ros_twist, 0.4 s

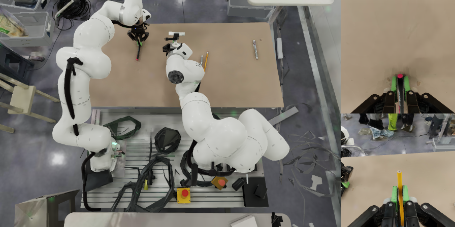R 530 -18 169, 88 0 -48, 0 -100 0, 6. L 644 206 16, -17 2 -98, -12 -99 0, 9. Camera -205 -1 1150, 31 1 -95, 0 -100 -1

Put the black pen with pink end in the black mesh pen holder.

right_twist: {linear: {x: -0.002, y: -0.002, z: -0.002}, angular: {x: -0.01, y: -0.02, z: 0.00}}
right_gripper: {position: 0.021}
left_twist: {linear: {x: -0.004, y: -0.012, z: 0.101}, angular: {x: -0.03, y: -0.25, z: 0.02}}
left_gripper: {position: 0.000}
